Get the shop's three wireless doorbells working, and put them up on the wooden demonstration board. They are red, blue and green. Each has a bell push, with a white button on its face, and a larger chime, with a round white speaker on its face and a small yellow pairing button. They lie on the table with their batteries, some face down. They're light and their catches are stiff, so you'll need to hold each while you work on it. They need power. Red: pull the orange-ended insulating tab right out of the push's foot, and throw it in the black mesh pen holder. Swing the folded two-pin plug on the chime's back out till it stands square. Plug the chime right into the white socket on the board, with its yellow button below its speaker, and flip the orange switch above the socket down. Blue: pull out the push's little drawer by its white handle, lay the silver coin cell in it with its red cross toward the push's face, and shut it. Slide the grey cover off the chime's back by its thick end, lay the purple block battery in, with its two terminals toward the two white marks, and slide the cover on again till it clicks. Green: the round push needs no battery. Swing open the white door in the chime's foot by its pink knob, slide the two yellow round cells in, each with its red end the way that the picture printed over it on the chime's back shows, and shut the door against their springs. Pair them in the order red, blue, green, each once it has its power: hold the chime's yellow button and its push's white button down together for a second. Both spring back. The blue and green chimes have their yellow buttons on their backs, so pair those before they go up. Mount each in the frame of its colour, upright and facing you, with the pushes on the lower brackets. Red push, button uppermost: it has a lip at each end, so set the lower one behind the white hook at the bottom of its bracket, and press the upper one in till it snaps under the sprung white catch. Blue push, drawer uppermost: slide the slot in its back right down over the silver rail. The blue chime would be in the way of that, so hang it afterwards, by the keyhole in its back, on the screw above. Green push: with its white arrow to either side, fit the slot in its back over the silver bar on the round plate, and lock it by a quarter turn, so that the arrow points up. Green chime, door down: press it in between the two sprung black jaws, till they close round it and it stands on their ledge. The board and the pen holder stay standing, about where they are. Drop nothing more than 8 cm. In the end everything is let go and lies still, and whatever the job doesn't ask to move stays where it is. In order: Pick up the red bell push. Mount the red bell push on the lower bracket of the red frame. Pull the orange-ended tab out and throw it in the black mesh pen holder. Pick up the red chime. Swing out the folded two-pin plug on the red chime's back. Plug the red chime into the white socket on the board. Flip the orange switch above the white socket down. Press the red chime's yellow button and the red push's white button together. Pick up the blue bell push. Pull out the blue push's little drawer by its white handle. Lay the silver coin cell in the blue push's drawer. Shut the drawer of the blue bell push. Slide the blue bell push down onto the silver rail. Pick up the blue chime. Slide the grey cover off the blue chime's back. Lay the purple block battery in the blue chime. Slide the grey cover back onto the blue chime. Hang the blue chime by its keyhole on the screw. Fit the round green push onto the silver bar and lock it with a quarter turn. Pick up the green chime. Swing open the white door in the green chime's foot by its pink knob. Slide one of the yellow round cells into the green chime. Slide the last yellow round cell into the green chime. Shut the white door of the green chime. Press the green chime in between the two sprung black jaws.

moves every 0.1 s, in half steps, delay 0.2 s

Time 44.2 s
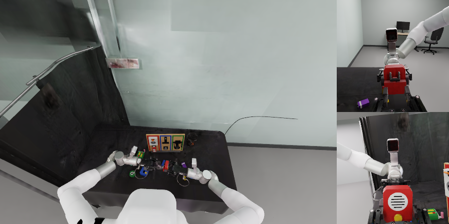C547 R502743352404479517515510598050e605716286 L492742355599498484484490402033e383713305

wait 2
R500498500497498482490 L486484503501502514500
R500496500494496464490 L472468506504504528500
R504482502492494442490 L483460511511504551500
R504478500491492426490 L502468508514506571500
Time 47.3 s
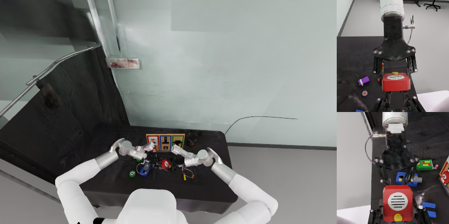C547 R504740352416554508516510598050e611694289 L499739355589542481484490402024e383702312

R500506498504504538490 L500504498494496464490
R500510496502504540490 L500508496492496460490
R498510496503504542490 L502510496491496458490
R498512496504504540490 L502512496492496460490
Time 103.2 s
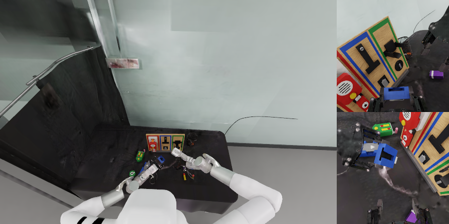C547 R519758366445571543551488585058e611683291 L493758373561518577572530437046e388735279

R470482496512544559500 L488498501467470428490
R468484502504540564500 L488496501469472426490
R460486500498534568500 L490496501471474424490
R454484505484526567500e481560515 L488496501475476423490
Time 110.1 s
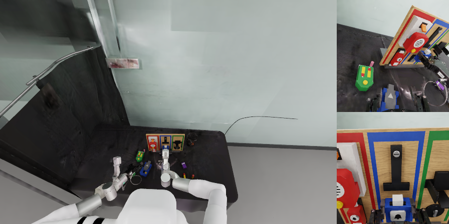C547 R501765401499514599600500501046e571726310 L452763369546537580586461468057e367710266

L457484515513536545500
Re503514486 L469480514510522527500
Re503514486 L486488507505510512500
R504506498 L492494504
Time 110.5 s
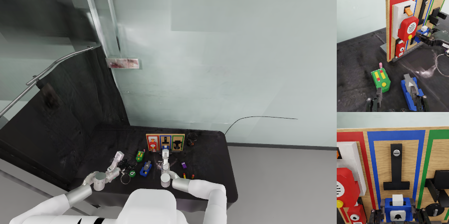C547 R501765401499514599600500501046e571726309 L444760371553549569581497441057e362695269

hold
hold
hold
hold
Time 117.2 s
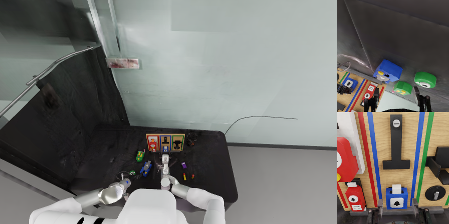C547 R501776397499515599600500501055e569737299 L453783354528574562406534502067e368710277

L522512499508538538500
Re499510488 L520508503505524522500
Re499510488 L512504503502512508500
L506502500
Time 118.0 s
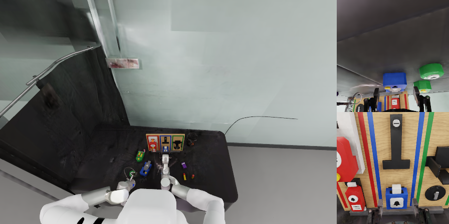C547 R501776397499514599600500501055e569738297 L457786354523577559407499537067e372715283

hold
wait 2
L507514512
L511530523
L514538529
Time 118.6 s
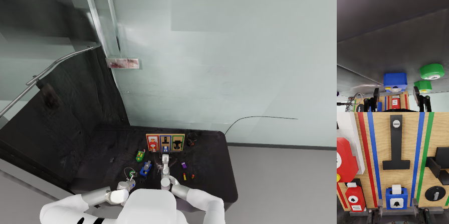C547 R501775397499514599600500501055e569739297 L458787354523577559407499537067e372715283

L512538529
L509526521
L505516514
L504508506500500500473
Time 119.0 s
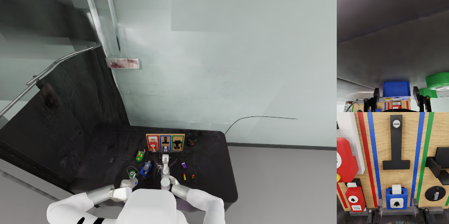C547 R501775397499514599600500501055e569739297 L460794359523577559407500537067e376720286

L502504502500500502473
L502502502500500500481
L500500502500500500487
L498500500500500500487
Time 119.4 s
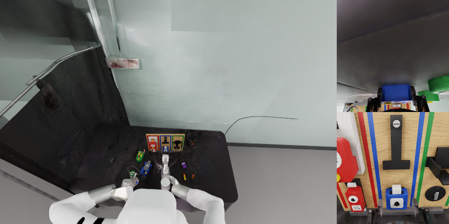C547 R501775397499514599600500501055e569739297 L461795360523577559407499537054e377721286

L498500500500500500487
L498488500
L498474500
L500450504
L500434506
L500452506
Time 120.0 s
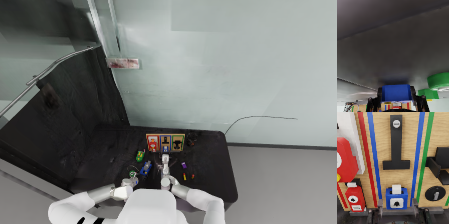C547 R501775397499514599600500501055e569739297 L460792359523578558407500537054e376720286

L500480506
L498496502
L500496502
L500496502
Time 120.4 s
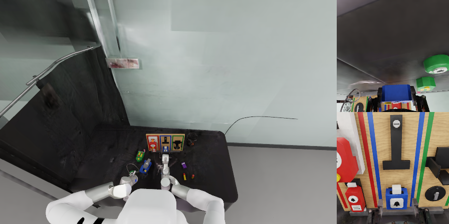C547 R501775397499514599600500501055e569739297 L461785360524577559407500537054e375718287

L500496502
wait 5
R507486480494488492477 L508476503502510508490
R512474459489478483477 L516450507503520516490
R527466444484456469484 L539432518504542532490
R530468436478438461500 L556428525505560544490
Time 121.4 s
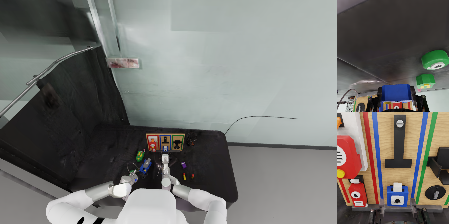C547 R501774394494518598600496507043e574736296 L461783360523578558409495542054e376717289

R548468441481434457500 L566432530507568544490
R543466445488430461500 L564444528505570544490
R543474449494428462500e588396459 L560454528505572544490e548384625
R545476453498426466500e564412458 L558452532507574542490e554336625
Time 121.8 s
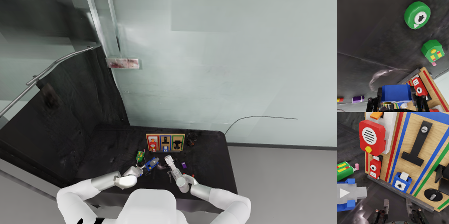C547 R505770380459538583582475551033e599718292 L470771363521584549440471575054e383713304

R541484457500428472500 L546454537509574544490
R538486468505432478500 L544456537507572544490e587308583
R525496482503452486500 L532468530506554532490e577344549
R512502497503472492500 L514474529507534522490
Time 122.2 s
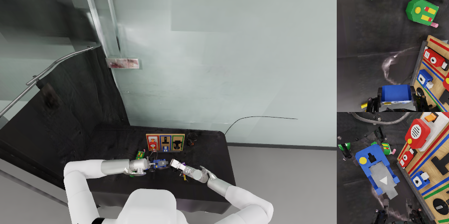C547 R511767368431552551535463586033e611702286 L482764366521590539493462592054e393689324

R502502500502486496500 L503494512503514510490
L500498506
hold
hold
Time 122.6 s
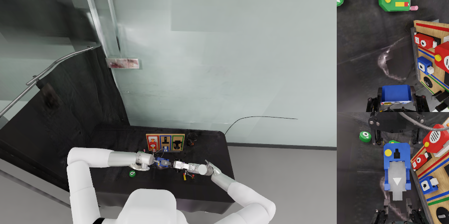C547 R514767367425555538516460590033e611699287 L486760369518591537517460590054e403670329

hold
R485512509
R469524518500502500500
R473524512
R484516503
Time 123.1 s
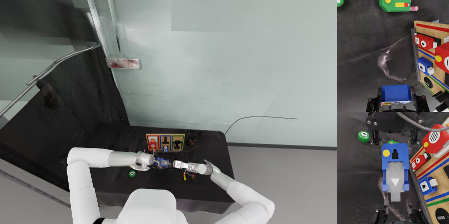C547 R512768368426555538517460590033e610700289 L485760370518591537517460590054e403670329

R496508500500500500475
R498504500500500500475
R502504498500500500484
R502504498500500500490
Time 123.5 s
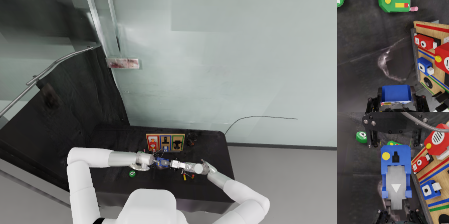C547 R509770370425555538517460590022e608702292 L485760370518591537517460590054e403670329

R502504498500500500490
R502504498500502500490
R506506500
R512508499
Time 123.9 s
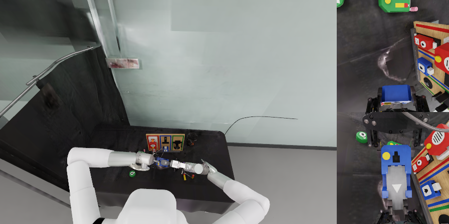C547 R509770370425554539517460590019e608702292 L485760370518591538517459590054e403670329

R516512501
R518514501
R530518502
R542524503
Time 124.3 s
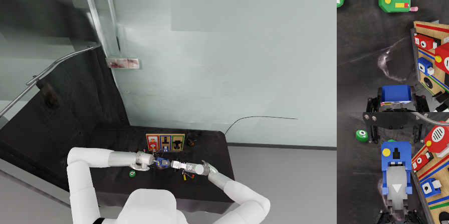C547 R511772370425554539517459590019e608702291 L485760370518591537517460590054e403670329

R546528503
R536522502
R528518502
R516510501
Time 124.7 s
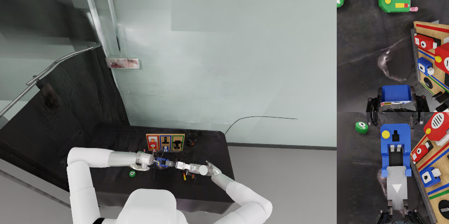C547 R518776370426554539517459590019e609702289 L485760370518591537517460590054e403670329

R514508501
R514508501
R516510501
R514508501
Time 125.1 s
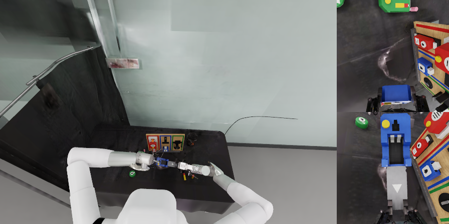C547 R521778370426554539518460590019e610702288 L485760370518591537517460590054e403670329

R514508501
R514508501
R512506499
R506504500
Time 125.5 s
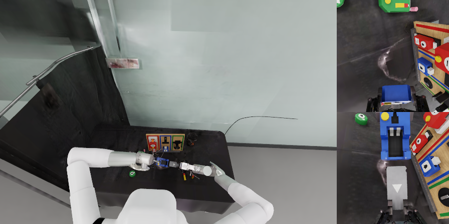C547 R524780371426554539518460590019e610702288 L485760370518591537517460590054e403670329

hold
hold
hold
hold
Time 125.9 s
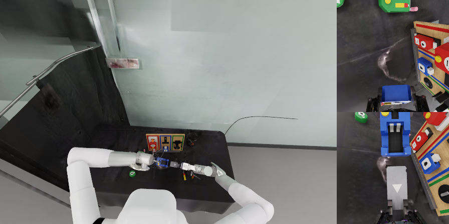C547 R526780371426555539518460590019e610702288 L485760370518591537517460590054e402670329

R496500496491498489490 L480498501500492500490
R492502493485498477490 L458496503500484500490
R482492493478496463490 L426494503498474500490
R479496489471494452490 L408492502498468500490e448488467
R473492492471494448490 L402492504500466500490e448484463
R473496492471494446490 L404490508502468502490
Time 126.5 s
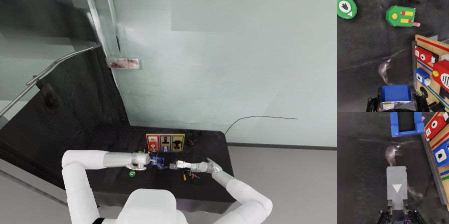C547 R525783368440575528509472595019e607700293 L475759370513591539505460592054e396671326

R473506490473494450490 L430494504502476502490
R478514495475494451490 L456496501500484500490
R486522497482496465490 L482500499500494500490e500472494
R488522503491498481490 L492502500e510460499
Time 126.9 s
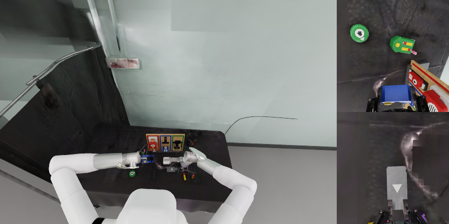C547 R522785364473596507499493600019e596695309 L459758371505591541487460591054e387670320

R498532502498500492490e477520511 L496498504
R498538502
R498532498
R498518500 Le514470501
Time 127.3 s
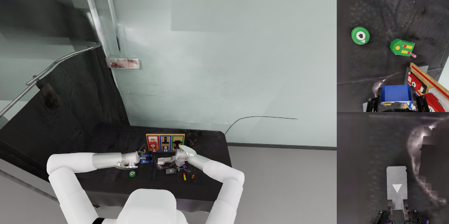C547 R520791364485599501497499600019e586695317 L458758371504591542486459590054e388665319

R498506502 Le514470501
L496496504
R500504500500500500514
R500504500500500500511
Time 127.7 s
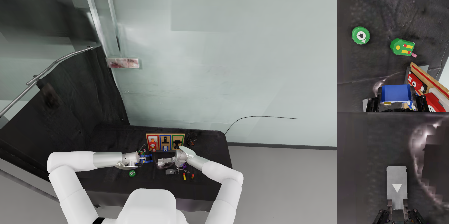C547 R520794364485599500497499600019e585698317 L458758371504591542486459590054e389663319

R500502500500500500508
hold
hold
hold
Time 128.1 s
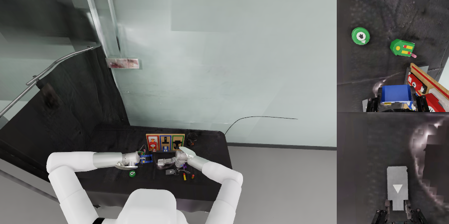C547 R520795364485599500497499600028e585698317 L458758371504591541486459590054e389662319

hold
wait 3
R502492500
R502484500
R506470500
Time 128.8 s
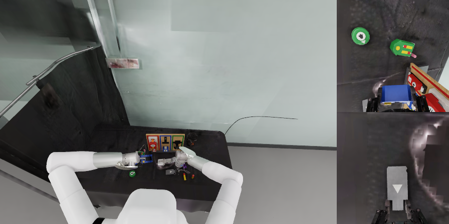C547 R520794364485599500497499600028e585698317 L458758371504591542486459590054e390662319

R506462500
R510452505502512500512
R516450507504526500512
R527456514508548503508
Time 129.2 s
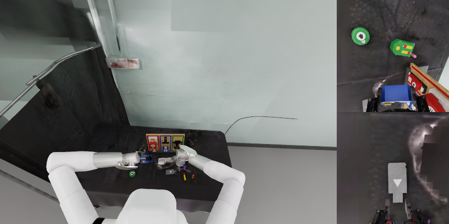C547 R521789364485599500498499600030e587696316 L458758371504591542486459590054e390662319

R535464516510566505500
R539480512509574509500
R537490508509574513500
R536502506507574516500
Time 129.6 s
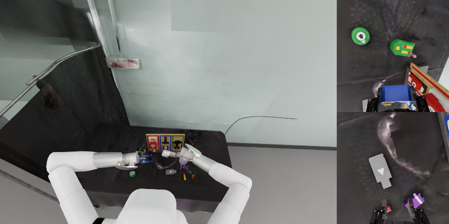C547 R527780368486598513536493593039e594697310 L458758371504591542486459590054e390662319

R547502515511582513500e529534450
R555510519509588517500e528548442
R557518517509594523500e528546440
R553528511505576518500e521532455
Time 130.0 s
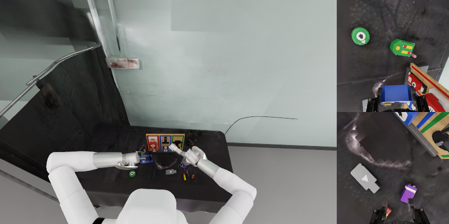C547 R531779371484595526570493571039e599704303 L458758371504591542486459590054e390662319

R540534504501550512500e512518473
R514520499500518504500
R504508496
R500504496
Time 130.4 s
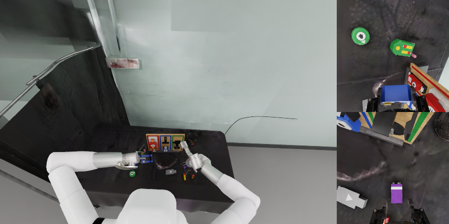C547 R538782375487592536593499536039e602709296 L458758371504591542486459590054e390662319

R498504494
R500504496
R500504496
R500504496
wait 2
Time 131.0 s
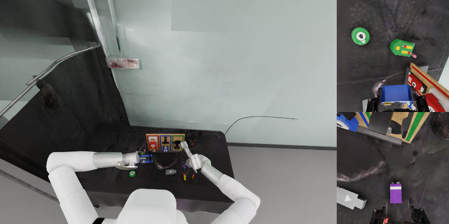C547 R538783375487592536594499535039e602709296 L458758371504591542486459590054e390662319

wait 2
R496518506
R495536514
R493546514
R495546514
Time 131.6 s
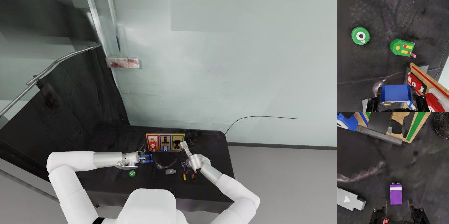C547 R538785375487592536594499535039e601710296 L458758371504591542486459590054e390662319

R495534510
R498522506
R498508504e497494508
R500504502e498492508
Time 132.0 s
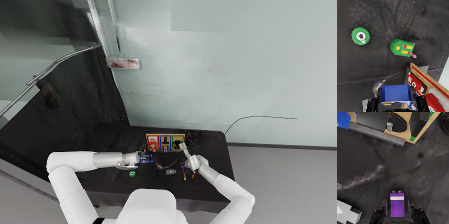C547 R537793378487592536594499535039e598713298 L458758371504591542486459590054e390662319

R500498506500500500473
R502496506500500500473
R500496504500500500481
R500496502500500500488
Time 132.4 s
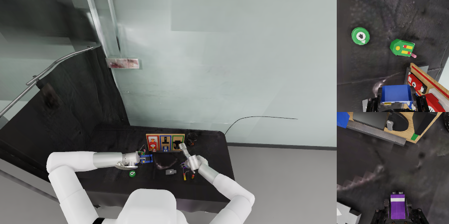C547 R537794378487593535594500535029e598712299 L458758371504591542486459590054e390662319

R500498502500500500488
R500498502500500500488
R500484502
R500472502
R500450504
